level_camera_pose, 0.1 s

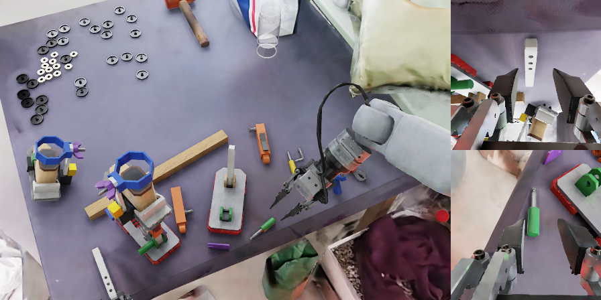R 123 973 467, -64 69 -34, -65 -26 71, 34. L -238 975 271, -31 77 56, -89 -2 -46, 36. Camera 1030, 0 84 55, 100 0 0
R531743367436569466435474571034 L441744318469577556411498454036

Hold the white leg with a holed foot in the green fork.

R531743366436569466435475571034 L441748319470577557411499455035
